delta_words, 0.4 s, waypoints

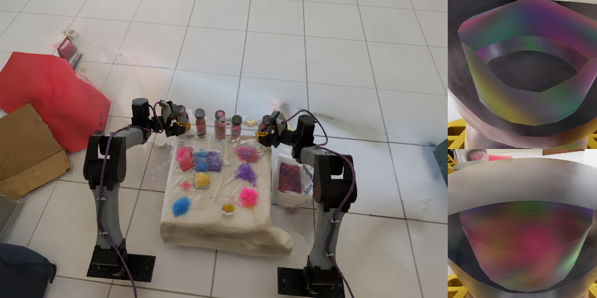R 157 886 608, -83 23 51, 53 0 85, 54. L -145 885 648, 92 21 33, 33 1 -94, 50. Camera 971, 1 87 50, 100 -1 0

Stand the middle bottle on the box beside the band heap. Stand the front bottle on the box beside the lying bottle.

R down 11 away 3 tipaway 0 close 5 L right 1 down 13 away 2 tipnear 1 close 4
